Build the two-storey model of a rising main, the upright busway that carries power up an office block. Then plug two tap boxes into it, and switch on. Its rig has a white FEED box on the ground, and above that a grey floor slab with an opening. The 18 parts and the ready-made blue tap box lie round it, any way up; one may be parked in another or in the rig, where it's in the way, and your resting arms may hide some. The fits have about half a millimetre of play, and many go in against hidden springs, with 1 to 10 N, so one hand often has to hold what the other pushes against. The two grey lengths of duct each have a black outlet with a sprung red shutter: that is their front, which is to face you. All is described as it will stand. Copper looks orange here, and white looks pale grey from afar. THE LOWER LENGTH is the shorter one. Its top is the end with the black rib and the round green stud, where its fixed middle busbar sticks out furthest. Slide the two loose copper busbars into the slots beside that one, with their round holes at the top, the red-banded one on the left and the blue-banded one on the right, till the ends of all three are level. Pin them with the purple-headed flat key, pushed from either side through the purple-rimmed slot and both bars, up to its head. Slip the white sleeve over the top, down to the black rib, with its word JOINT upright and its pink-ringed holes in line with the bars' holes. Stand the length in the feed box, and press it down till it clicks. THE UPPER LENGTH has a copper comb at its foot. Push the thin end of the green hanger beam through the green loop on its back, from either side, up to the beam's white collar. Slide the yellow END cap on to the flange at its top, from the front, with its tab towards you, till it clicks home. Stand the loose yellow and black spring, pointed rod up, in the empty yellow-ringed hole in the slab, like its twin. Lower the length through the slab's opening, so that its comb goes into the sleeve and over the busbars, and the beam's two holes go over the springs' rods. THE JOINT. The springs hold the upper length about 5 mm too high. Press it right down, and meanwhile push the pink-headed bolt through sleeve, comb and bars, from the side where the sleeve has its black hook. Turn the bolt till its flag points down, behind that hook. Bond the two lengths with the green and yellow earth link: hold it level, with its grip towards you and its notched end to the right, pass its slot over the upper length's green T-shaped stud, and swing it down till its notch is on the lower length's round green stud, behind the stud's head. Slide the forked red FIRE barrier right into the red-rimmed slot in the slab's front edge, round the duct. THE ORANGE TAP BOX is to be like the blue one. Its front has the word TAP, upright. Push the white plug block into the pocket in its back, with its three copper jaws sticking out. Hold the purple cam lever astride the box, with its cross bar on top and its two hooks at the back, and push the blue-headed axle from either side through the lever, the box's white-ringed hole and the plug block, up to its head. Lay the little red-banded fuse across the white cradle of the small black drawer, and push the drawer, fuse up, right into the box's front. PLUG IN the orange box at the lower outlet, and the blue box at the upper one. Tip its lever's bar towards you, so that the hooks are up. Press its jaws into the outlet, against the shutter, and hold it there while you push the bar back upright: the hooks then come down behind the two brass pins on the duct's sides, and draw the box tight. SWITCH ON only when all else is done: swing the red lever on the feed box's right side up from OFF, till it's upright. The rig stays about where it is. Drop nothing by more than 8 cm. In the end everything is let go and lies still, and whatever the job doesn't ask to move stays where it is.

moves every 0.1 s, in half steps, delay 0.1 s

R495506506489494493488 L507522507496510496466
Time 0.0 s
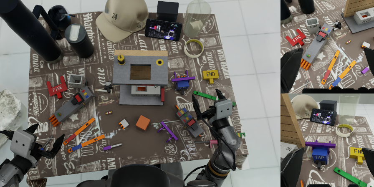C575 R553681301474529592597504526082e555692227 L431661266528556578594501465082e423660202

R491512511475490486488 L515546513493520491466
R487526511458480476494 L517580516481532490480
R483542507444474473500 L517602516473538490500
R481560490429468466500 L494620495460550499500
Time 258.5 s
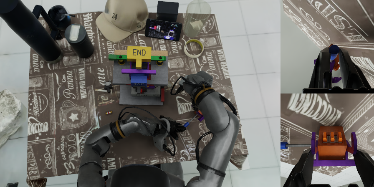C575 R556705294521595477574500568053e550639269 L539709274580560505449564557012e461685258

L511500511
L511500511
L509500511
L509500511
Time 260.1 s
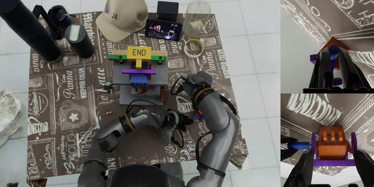C575 R556705294521595477574500568053e550639269 L547710281580560505449564557012e469681262

L511500513
L511500513
L507500509
L503498506
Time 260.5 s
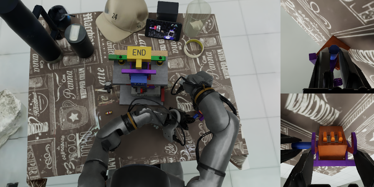C575 R557705294522595478574499568053e550639269 L548710282580560505449564557012e471679263

L501498506
L501498506
L501498506
L501498506
L502498504
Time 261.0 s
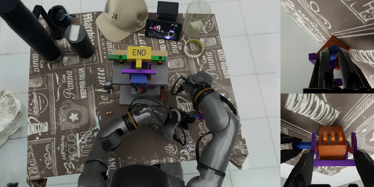C575 R557705294522595478573499568053e550639269 L549710282580560505449564558012e472679263

L500498504
R494500495 L502496504
R494502495498500502490 L501496506
R493502493 L501496508
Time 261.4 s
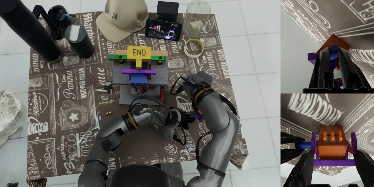C575 R556705294521595477573500568053e550639269 L549710282580560505449563558012e472679263

R489502491495502506490 L501494508
R489502491495502506490 L501494508
R491502493495502506490 L501494508
R494502495498502502490 L502496504
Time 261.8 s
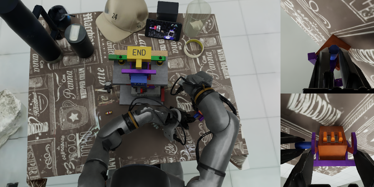C575 R556705294521595477573500568053e550639269 L549710283580560504449563558012e472679264

R498500498498500500490 L500498502
R504500500500500498490 L500500500500498500490
R508498503502500496490 L498500498
R509498507503500494490 L498502496498500500490
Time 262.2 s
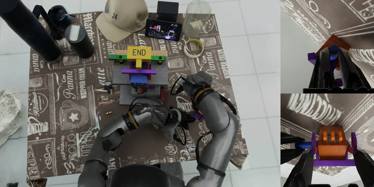C575 R556705294521595477573500568053e550639269 L549710283579561505449563558012e472679264

R506498503502500496490 L500500500
R502500500500500500490 L500498502
hold
hold
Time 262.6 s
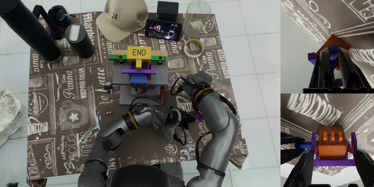C575 R556705294521595477573500568053e550639269 L549710283579561504449563558012e472679264

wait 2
L498500502500498500514
R504500500500500498490 L498500502500498500509
R504500502 L498500500500500500505
R506500505 L499502494
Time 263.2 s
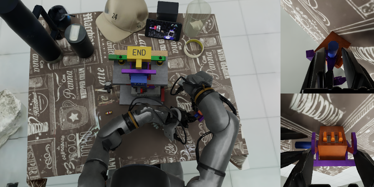C575 R555705294520595476573502568053e550639269 L549709283580560506448563558020e472678264

R506500505 L490496495
R506500505 L482490496
R504500502 L474480494
L470476493
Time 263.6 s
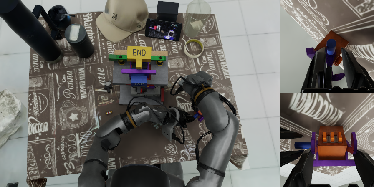C575 R556705294520595476574501568053e550639269 L546708283579561505448563558020e470678264

R502500500500500498514 L471474491
R502500500500500498512 L471474491
R502500500500500500509 L481484492
L493492493
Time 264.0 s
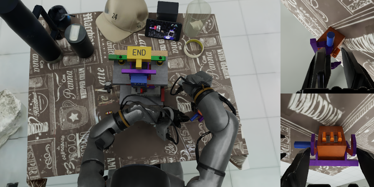C575 R556705294521595476573501568063e549639269 L541704283579561505448563558020e465678264

R498484504 L500500498
R495470508 L498502500
R493458513504502500507
R492454517506502503507
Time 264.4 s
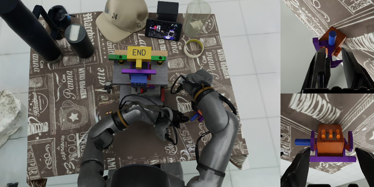C575 R555702295521595477574500568065e549637269 L541703282580560505449563558020e465678264

R499454536517502518500
R507452555529500531500
R514450575542494552500
R508444587548484568500
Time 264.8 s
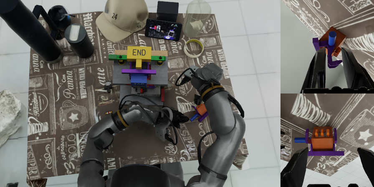C575 R557694301509599487575502566070e552634267 L541703282580560505449563558020e464679264

R507456579549476579500
R507468561549472583500
R505482531555480587500
R507484509560488590500
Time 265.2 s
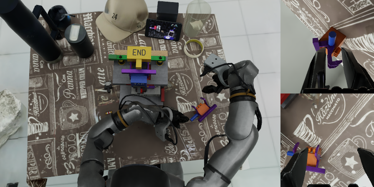C575 R560691311464593511565516575070e563639262 L541703282580560504449563558020e464679264

R512484483564500576500
R515482471565510562500
R518476457558520545500
R514478453553522535500
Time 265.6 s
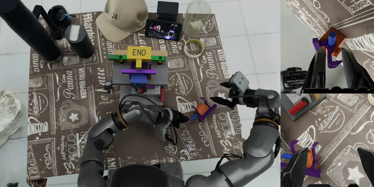C575 R567695304434565537561518577070e575648248 L541703282580560504449563558020e464679264

R521478446548522520500
R525484438545522512500e521496424
R524490428540520503500e514492431
R519486425536516499500
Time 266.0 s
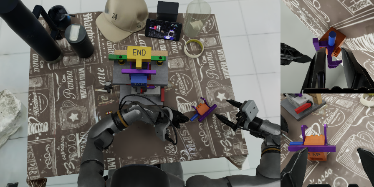C575 R572697292433549556569511572070e581647235 L541703282580560504449563558020e464679264

R502484436530508499500
R496498433518502500500
R498502456508502501500
R502496480
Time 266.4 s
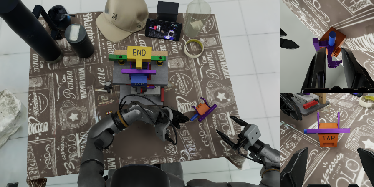C575 R573698276437541566573501569070e582647226 L541703282580560504449563558020e464679264

R502496496
R504498496
R506498497
R506498497
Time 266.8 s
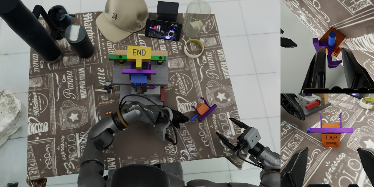C575 R572698275437539567573500569070e582647226 L541703282580560504449563558020e464679264

R506498499
R504500498
hold
hold
